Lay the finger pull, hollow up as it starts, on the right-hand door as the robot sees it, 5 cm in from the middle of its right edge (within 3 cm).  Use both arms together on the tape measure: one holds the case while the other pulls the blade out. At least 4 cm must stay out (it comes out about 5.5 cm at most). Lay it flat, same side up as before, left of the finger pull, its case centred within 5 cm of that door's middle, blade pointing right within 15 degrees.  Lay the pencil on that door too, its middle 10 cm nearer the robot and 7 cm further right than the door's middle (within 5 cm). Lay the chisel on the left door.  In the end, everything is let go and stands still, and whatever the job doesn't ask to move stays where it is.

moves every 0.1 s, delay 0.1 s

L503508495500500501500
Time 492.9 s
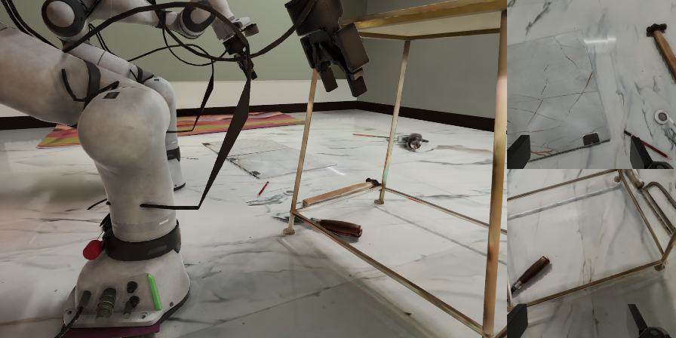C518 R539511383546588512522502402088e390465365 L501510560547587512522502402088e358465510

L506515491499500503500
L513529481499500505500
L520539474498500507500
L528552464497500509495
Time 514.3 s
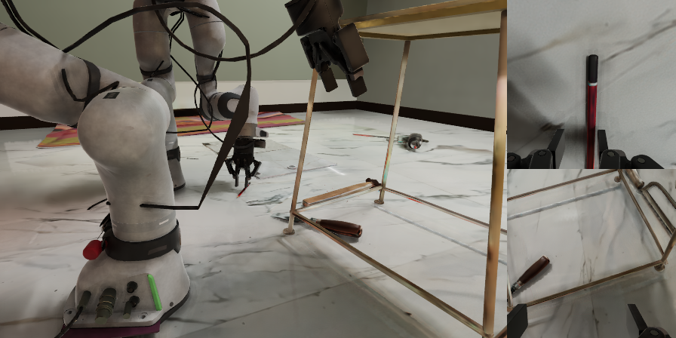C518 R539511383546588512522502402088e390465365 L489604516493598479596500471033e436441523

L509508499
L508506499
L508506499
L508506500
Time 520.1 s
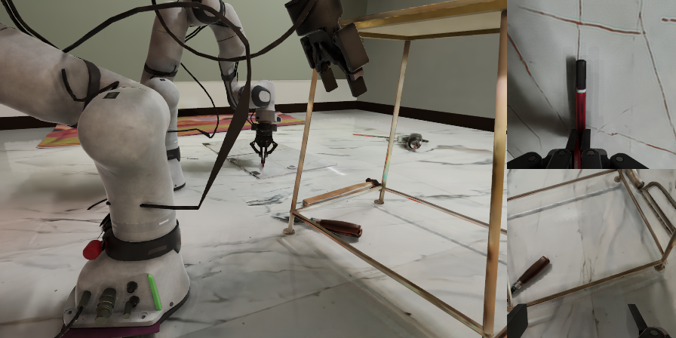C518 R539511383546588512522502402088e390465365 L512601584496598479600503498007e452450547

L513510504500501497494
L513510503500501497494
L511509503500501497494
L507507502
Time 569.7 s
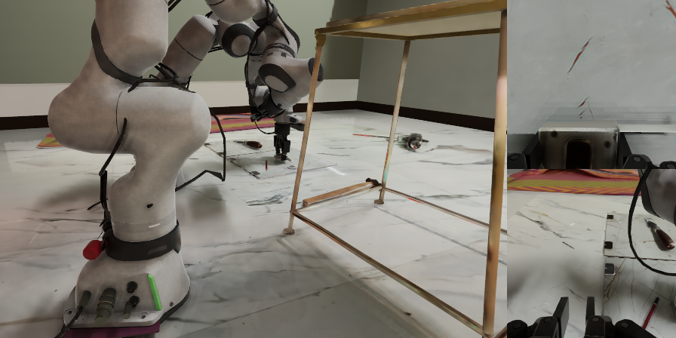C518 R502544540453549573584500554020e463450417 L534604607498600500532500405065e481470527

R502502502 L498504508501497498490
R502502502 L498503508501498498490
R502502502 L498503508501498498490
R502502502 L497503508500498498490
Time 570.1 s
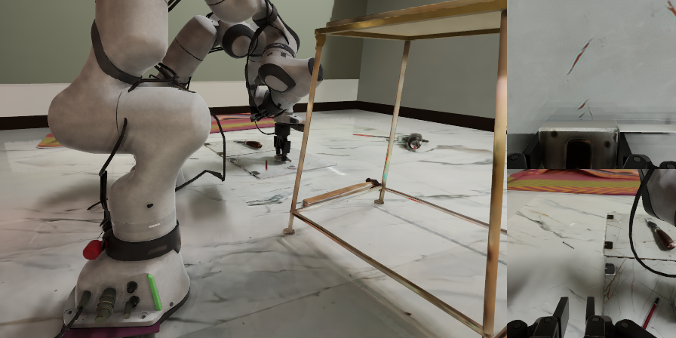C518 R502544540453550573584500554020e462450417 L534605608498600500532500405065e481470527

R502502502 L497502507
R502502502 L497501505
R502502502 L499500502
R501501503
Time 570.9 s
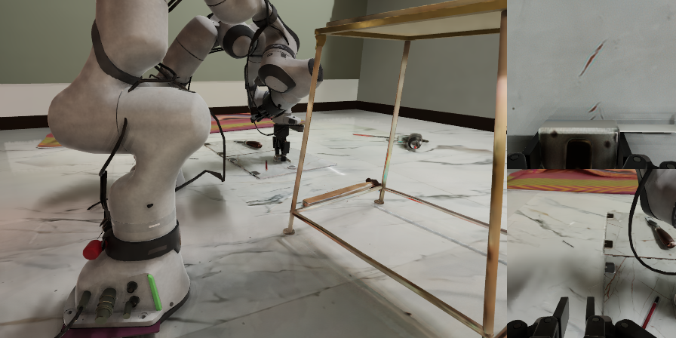C518 R502545540453550573584500554020e462450417 L534606610499600500534500406065e481470529

L499498499
L499498499
L499499499
L498499499
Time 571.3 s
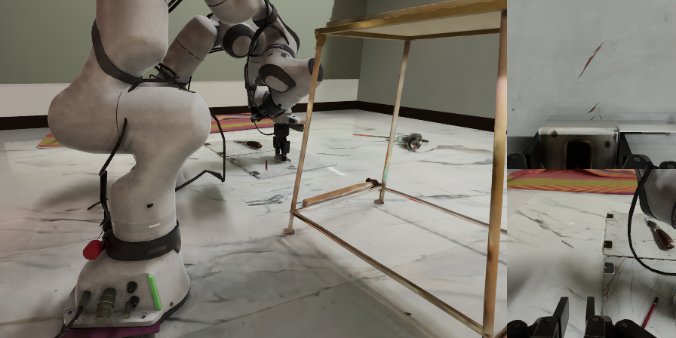C518 R502545540453550573584500554020e462450417 L534606610500600500534500406065e481470529

L498500499
L498500499
L498500499500499500517
L498500499500499500517
L498500499500500500517
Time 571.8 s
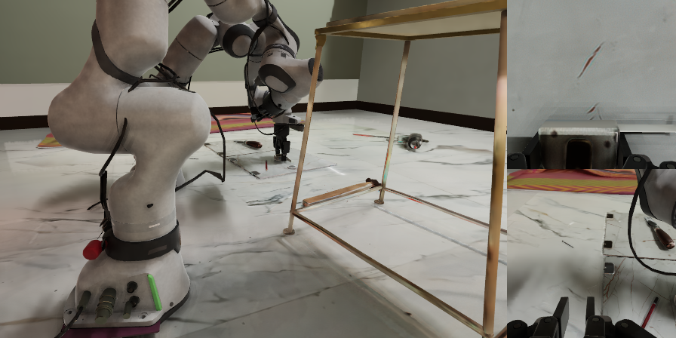C518 R502545540453550573584500554020e462450417 L534605610500600500534500406069e481470529

L498500499500500500509
hold
hold
hold
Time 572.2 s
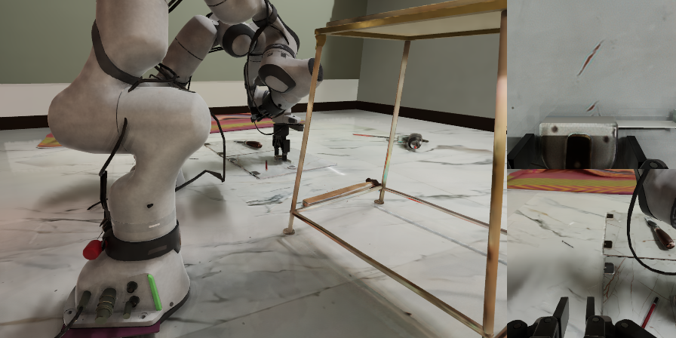C518 R502545540453550573584500554020e462450417 L534605609500600499534499406082e481470529

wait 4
L500491501
L500482500
L498464500
L495449497
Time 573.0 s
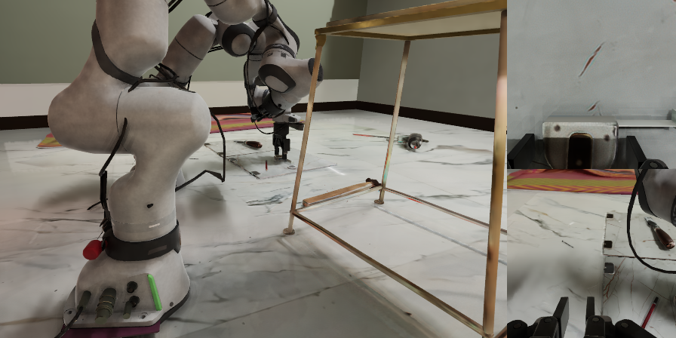C518 R502545540453550573584500554020e462450417 L534603610501600501534500406082e480468528

L488433493
L484422489498498502500
L479417486497498502500
L477416484497498502500e428447506
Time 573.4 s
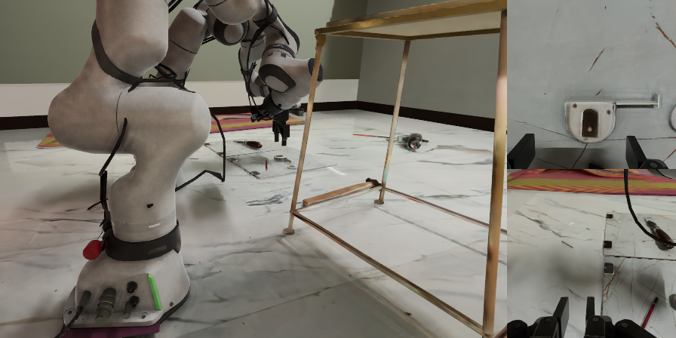C518 R502545540453550573584500554020e462450417 L533584611501600503532502405082e471459525

L475419483497498501505e420450515
L476422483496497500505
L478432483496497500505
L481442484495497500500
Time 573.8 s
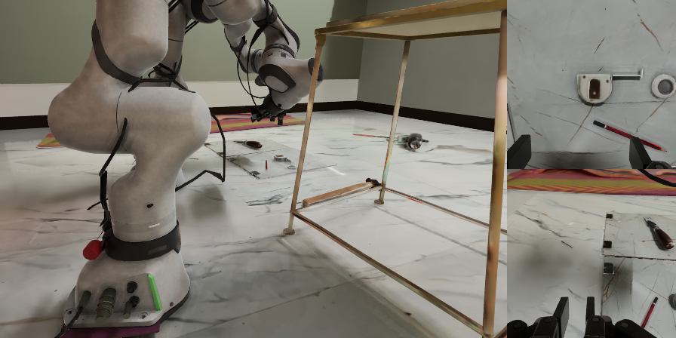C518 R502545540454550573584500554020e462450417 L527560609500600504532504405087e452447527

L487458486496498500500
L492469489495498499500
L496480493496497498500
L498485498497497498500
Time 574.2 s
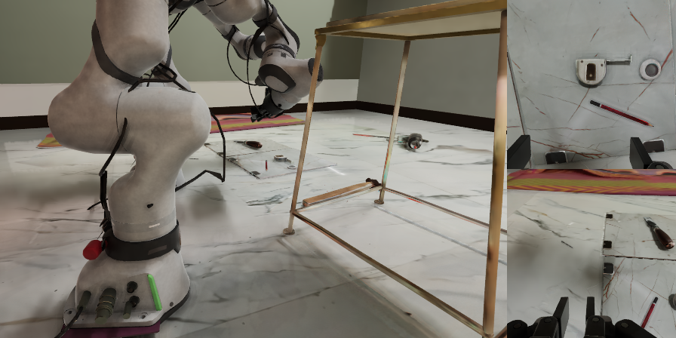C518 R502545540454550573584500554020e462450417 L523549606499600501532501405088e431441540

L498489501500497500500
L498490504502497502500
L497490506503497503500e501499497
L497490508503496503500
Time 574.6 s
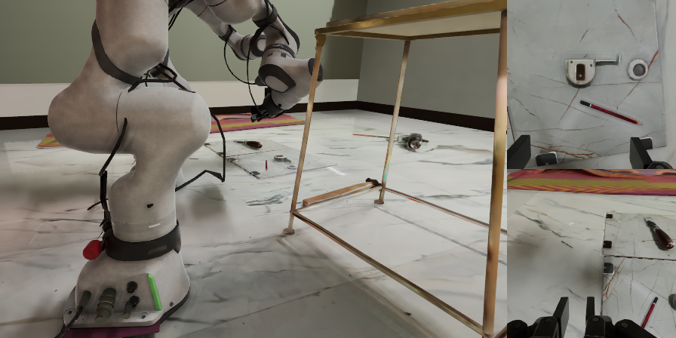C518 R502545540454550573584500554020e462450417 L523548603502600497531497405088e425441546

L497491509503497502500
L498492509503498502500
L498494507
L500496503
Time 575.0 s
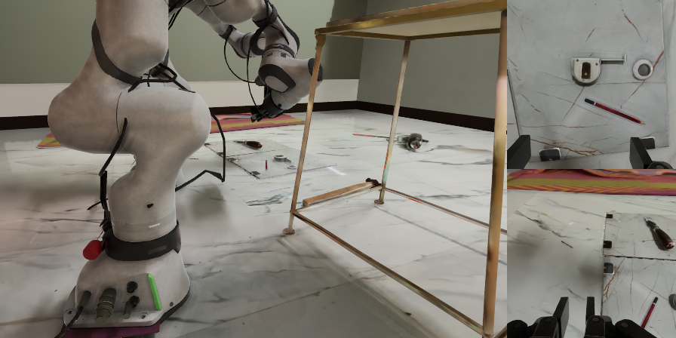C518 R502545540454550573584500554020e462450417 L522546605501600499534499406088e425441545

L500499501
hold
hold
hold
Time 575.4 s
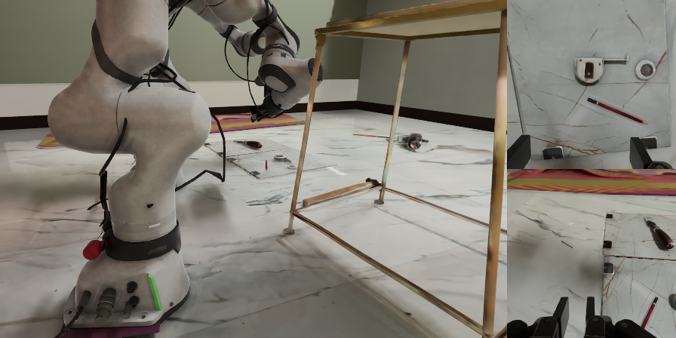C518 R502545540454550573584500554020e462450417 L522546606500600501534501406088e425441545

hold
hold
hold
hold
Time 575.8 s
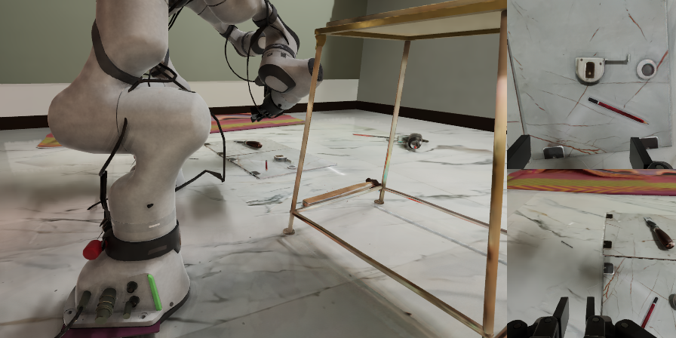C518 R502545540454550573584500554020e462450417 L522546606499600501534501406088e426441545

hold
hold
hold
hold
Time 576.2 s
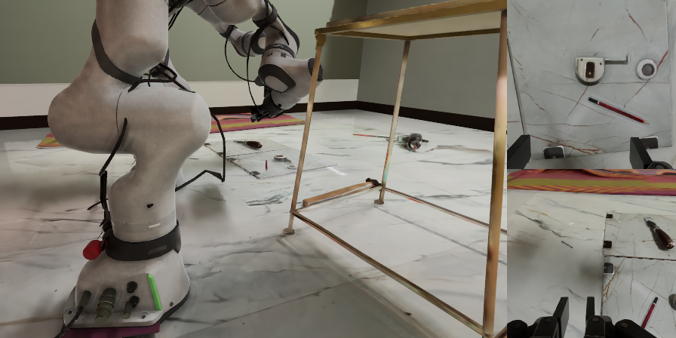C518 R502545540454550573584500554020e462450417 L522546606499600501534501406088e426441545

hold
hold
hold
hold
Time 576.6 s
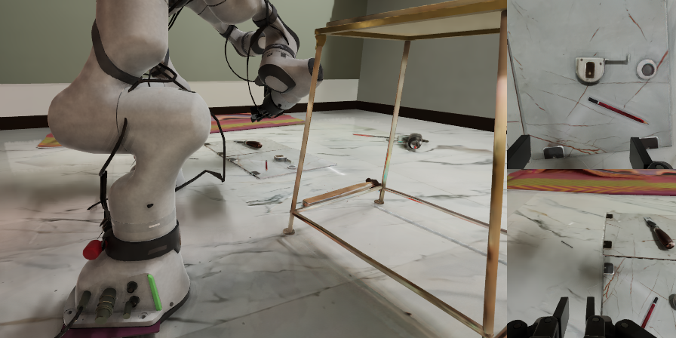C518 R502545540454550573584500554020e462450417 L522546606499600501534501406088e426441545

hold
hold
hold
hold
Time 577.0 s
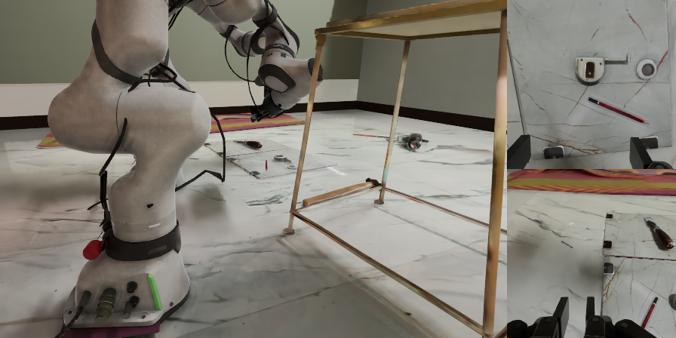C518 R502545540454550573584500554020e462450417 L522546606499600501534501406088e426441545

done
